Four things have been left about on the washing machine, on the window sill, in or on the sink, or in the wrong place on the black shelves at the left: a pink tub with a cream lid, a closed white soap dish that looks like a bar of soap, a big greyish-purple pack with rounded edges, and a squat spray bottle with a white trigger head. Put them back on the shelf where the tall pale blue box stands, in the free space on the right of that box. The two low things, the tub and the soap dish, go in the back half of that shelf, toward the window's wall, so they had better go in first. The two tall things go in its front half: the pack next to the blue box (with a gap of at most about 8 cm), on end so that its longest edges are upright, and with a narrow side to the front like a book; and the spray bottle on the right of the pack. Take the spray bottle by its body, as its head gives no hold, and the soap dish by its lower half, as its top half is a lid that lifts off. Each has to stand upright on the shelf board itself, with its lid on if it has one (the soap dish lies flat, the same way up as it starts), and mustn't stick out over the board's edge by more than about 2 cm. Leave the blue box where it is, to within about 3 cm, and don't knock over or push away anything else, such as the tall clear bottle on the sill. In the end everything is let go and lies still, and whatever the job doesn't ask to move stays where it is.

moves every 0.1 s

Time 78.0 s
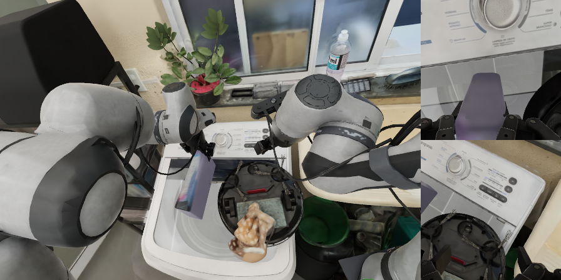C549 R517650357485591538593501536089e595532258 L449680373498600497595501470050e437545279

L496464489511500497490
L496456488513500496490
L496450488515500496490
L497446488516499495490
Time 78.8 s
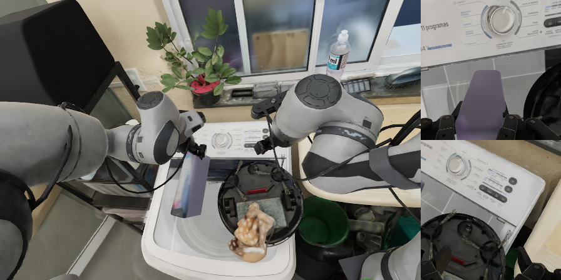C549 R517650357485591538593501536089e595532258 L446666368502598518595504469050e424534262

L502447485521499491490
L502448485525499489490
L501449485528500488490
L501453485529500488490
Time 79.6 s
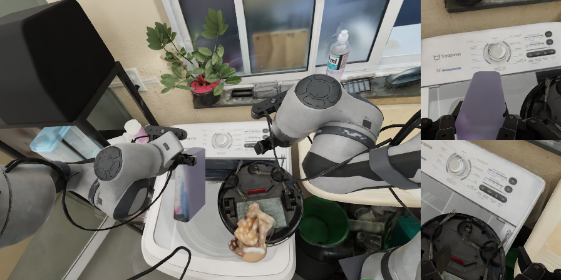C549 R517650357485591538593500536089e595532258 L444652358517580557595501470050e411530241

L498450497514500495490
L492446500511501496490
L488441503511502495490
L484446505511504494490
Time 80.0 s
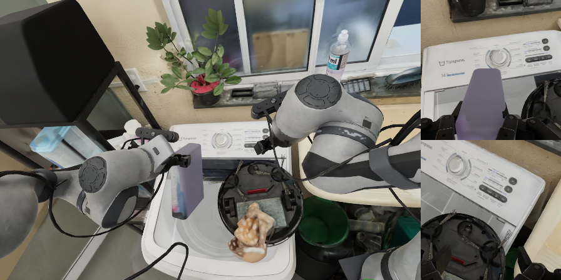C549 R517650357485591538593500536089e595532258 L440646357520576562595501468050e407530236

L483452504511506494490
L483460503511509494490
L484465503511510493490
L483467502512511492490
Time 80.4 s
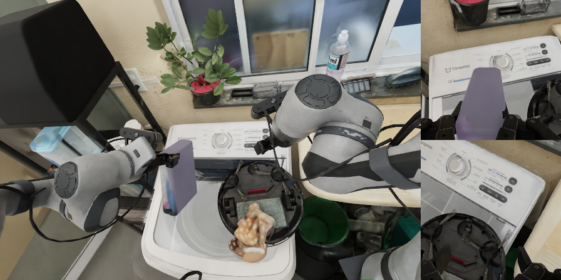C549 R517650357485591538593500536089e595532258 L432642356526573564592500462050e393534231

L482467502513511491490
L479467499514512489490
L477468496516513488490
L476470492517514486490
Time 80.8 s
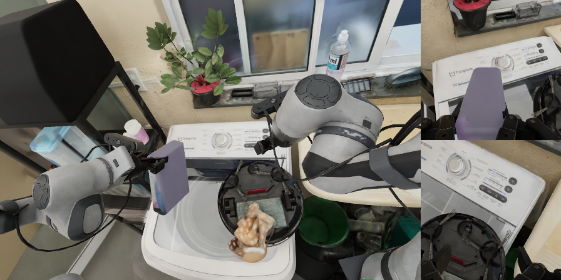C549 R517650357485591538593500536089e595532258 L422642355535567565588500453050e374543224

L476471489518514484490e393635417
L479471486519514482490e409662406
L480466488521513480490
L482453492525510477490
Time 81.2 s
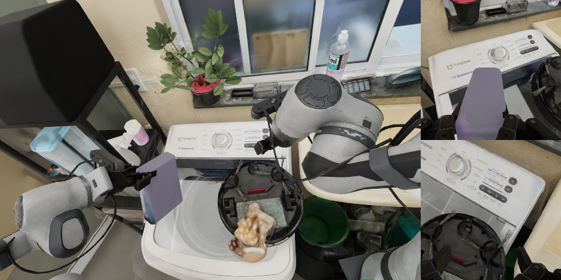C549 R517650357485591538593500536089e595532258 L411648347546563563582497443050e354570205

L483452492525508478490
L488452495523506480490
L490452498521504483490
L492456500517503487490
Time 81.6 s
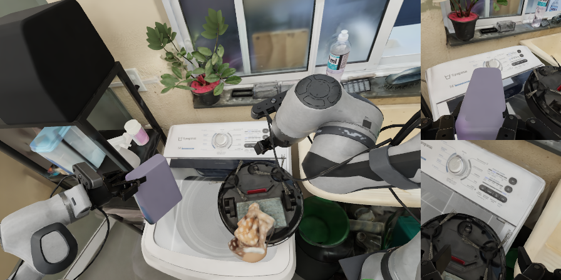C549 R517650357485591538593500536089e595532258 L405645342558548566577494437050e354601185

L491463501514501490490e516549479
L491469502511500493490e511529487
L490474503508500494490
L492477502506499495490
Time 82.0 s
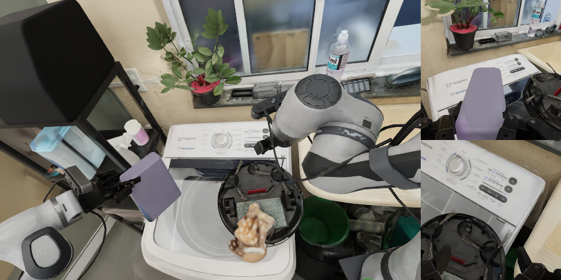C549 R517650357485591538593500536089e595532258 L403642341560542568576495436050e357608180

L491477502506499495490
L490475503506499495490e507511494
L489474503506499495490e506509494
L489475504506499496490
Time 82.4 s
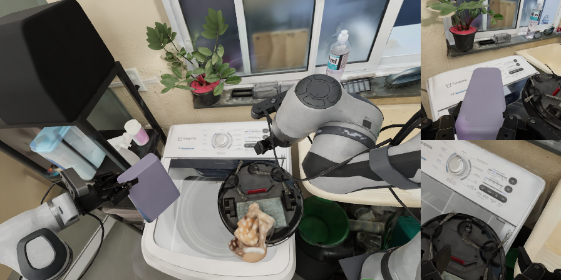C549 R517650357485591538593500536089e595532258 L401641339562540568576494435050e359608178

L491478504505498497490
L493480505504498497490
L495480505504499497490
L496480506504499497490
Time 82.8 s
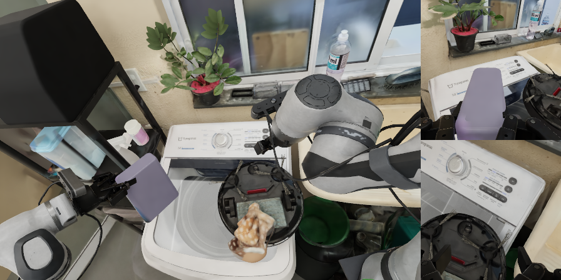C549 R517650357485591538593500536089e595532258 L400641339561540568576495435050e360608177

L496480506504499497490
L496480506504498496490
L496482506504499497490
L497485505504499497490
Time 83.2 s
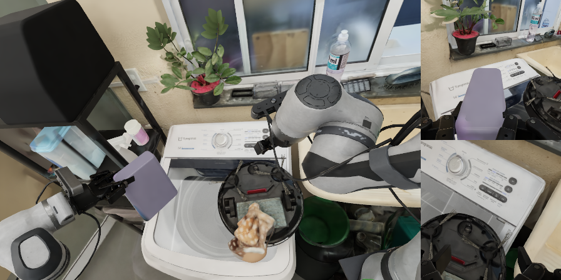C549 R517650357485591538593500536089e595532258 L399638340562538569576495435050e360608177

L499490504503499497490
L500494502
L501498501
hold
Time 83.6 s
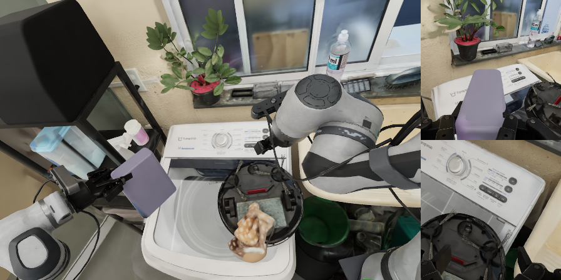C549 R517650357485591538593500536089e595532258 L399635341562535570576495435050e360611177

L501503499
L501504499
L501504499
L501503499
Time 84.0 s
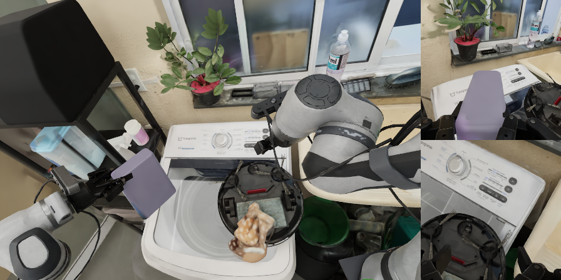C549 R517650357485591538593500536089e595532258 L399636341562534570576494436050e360611177

L500502499
hold
hold
hold
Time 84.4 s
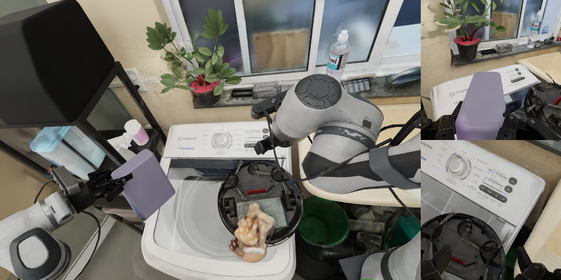C549 R517650357485591538593500536089e595532258 L399636341562534570576494436050e360611177

hold
hold
hold
hold
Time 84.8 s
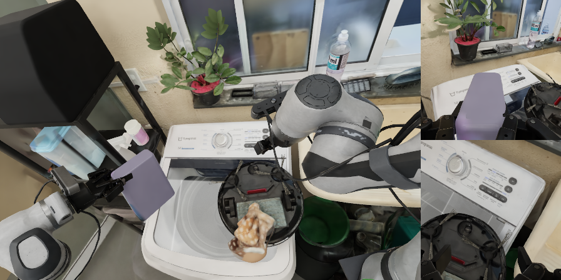C549 R517650357485591538593500536089e595532258 L399636341562534570576494436050e360611177

hold
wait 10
L493500503
L487500506
L473499505500498501490e496494503
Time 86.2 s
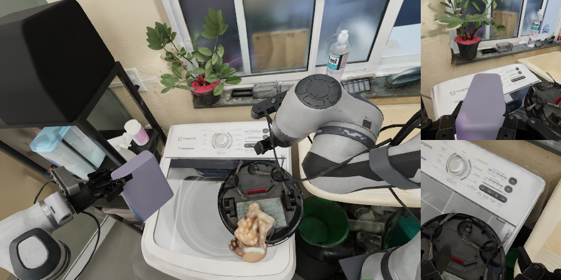C549 R517650357485591538593500536089e595532258 L398636341562535571577494436050e361611177

L462498503499497501490e499493501
L454496496499496500490
L451496489500496500490
L451496483501495500490
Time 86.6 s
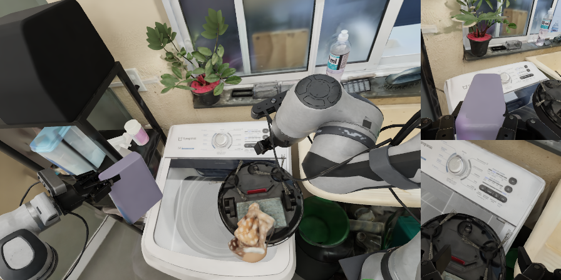C549 R517650357485591538593500536089e595532258 L386636340557538573580493441050e363609175

L452494479502495500490e526491482
L453491481503495499490e524488484
L453490483503495500490
L452492489501494501490
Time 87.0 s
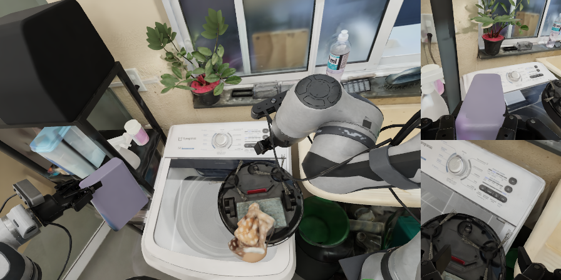C549 R517650357485591538593500536089e595532258 L373634335552536577584493446050e370608169

L451494493501494501490
L451493501501493500490
L450493507501493500490e487479510
L451492516502492499490e478475516
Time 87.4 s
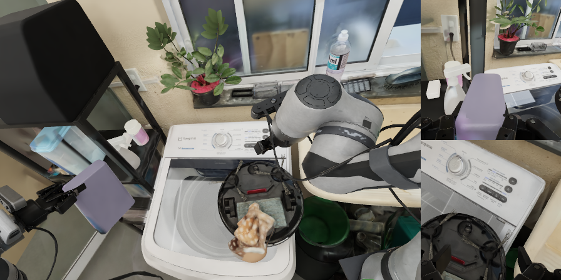C549 R517650357485591538593500536089e595532258 L358632333544536582589493455050e372606169

L451492525502491500490
L454494534501491501490
L456495539500492502490
L458495543500492502490
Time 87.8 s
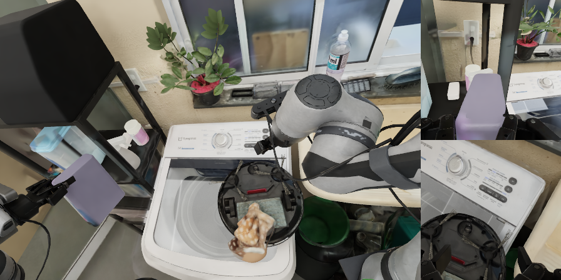C549 R517650357485591538593500536089e595532258 L347630340536535587593494464050e365601174

L458495545500491502490
L459496547500490502490
L461497547500490502490
L463499549500490502490
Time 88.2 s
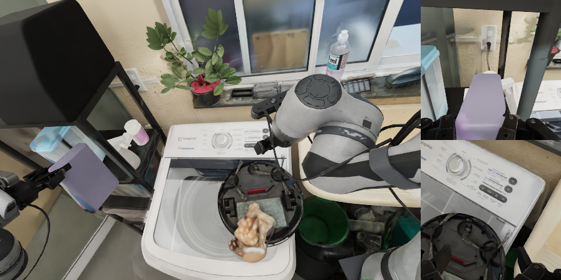C549 R517650357485591538593500536089e595532258 L338628352528534590596495473050e356596184

L465499550500490503490
L468500552499491503490
L471499554499491504490
L476499555499492503490
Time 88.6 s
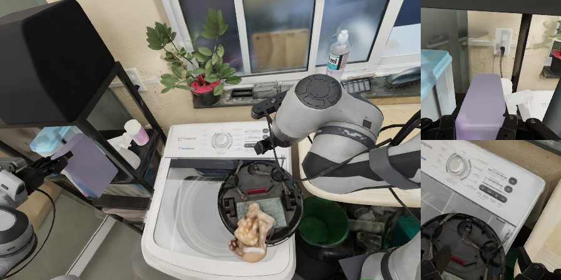C549 R517650357485591538593500536089e595532258 L334628366521533592598494480050e347591197

L479499556498493503490
L484501556498495503490
L487503555498496503490
L488506548498496503490
